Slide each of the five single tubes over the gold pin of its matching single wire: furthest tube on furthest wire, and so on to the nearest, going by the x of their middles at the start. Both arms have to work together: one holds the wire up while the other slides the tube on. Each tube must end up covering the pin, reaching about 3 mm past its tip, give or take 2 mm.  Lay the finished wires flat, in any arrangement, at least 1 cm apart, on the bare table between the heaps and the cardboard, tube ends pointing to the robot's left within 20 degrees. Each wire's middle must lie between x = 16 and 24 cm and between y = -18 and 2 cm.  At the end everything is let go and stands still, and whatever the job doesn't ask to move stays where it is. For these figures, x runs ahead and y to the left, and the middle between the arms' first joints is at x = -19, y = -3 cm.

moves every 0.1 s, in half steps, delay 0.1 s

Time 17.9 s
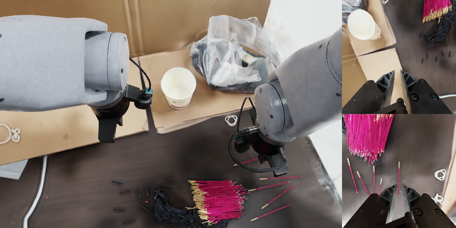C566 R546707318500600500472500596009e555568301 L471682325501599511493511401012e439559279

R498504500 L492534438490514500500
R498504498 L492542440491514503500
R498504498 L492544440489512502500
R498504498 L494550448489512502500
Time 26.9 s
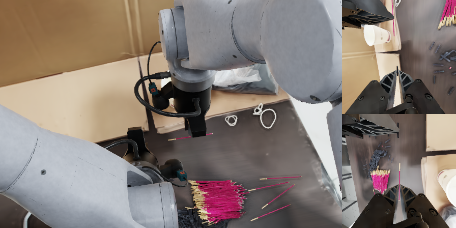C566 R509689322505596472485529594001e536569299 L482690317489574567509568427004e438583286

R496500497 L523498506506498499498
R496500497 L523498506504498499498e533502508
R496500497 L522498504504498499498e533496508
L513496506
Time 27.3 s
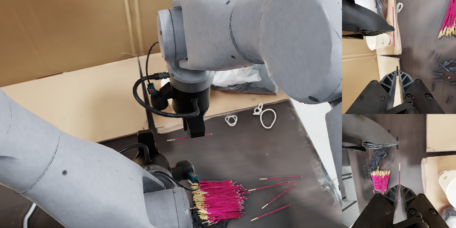C566 R509689322505596471485529594001e535569299 L486689318489571569512570430004e442585287

L513498504
L514498502
L518498503
L512498504
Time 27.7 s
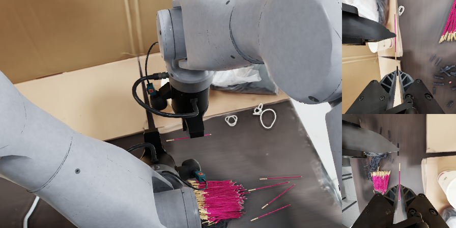C566 R509689322505596471485529594001e535569299 L489689319489571570511571430004e445585288

L506498503e514492502
Le512492502
hold
hold
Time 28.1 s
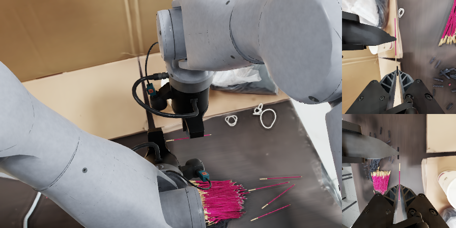C566 R509689322505596471485529594001e535569299 L489689319489571570511571430004e447585288

hold
L502498502
L504500501
L504500501
L506500501
L506500501
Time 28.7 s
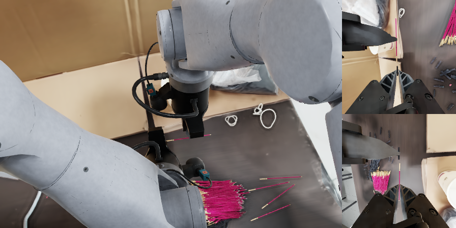C566 R509689322505596471485529594001e535569299 L490689320489571570511571430004e448584288

L506500501
L504502499
L504502499
L506502499e514494500
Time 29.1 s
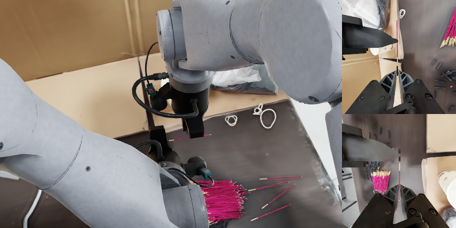C566 R509689322505596471485529594001e535569299 L490689320489571570511571430004e448584288

L506500501e516492501
L506498503
hold
L504500501
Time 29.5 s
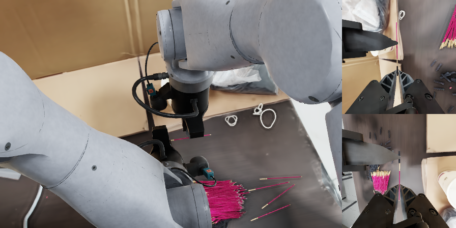C566 R509689322505596471485529594001e535569299 L491689320489571570511571430004e450584288

L504500501
L504500501
L506500499
L504500499
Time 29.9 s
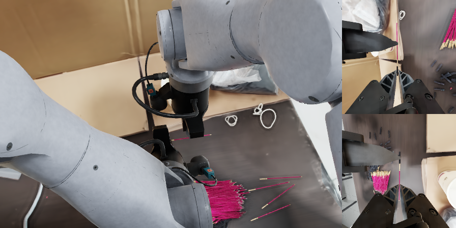C566 R509689322505596471485529594001e535569299 L492689320489571570511571430004e450584288

hold
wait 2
L508500501
L514500502
L516500503
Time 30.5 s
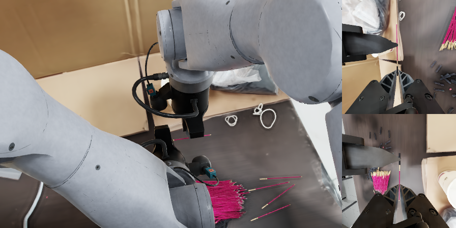C566 R509689322505596471485529594001e535569299 L493689320489571570511571430004e451584288

L514500502
L510500502
L510500502
L510500502
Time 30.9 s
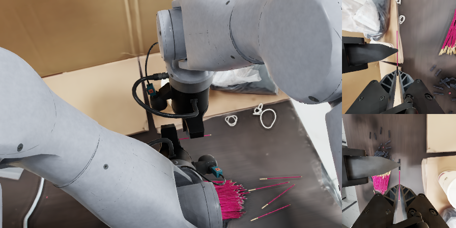C566 R509689322505596471485529594001e535569299 L496689321489571570511571430004e453584288

L508500501
L504500501
Le512494500
Le510494500
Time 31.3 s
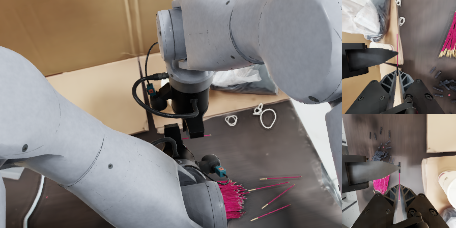C566 R509689322505596471485529594001e535569299 L497689321489571570512571430004e454585288

hold
hold
hold
L500500500500500500514
L500500500500500500509
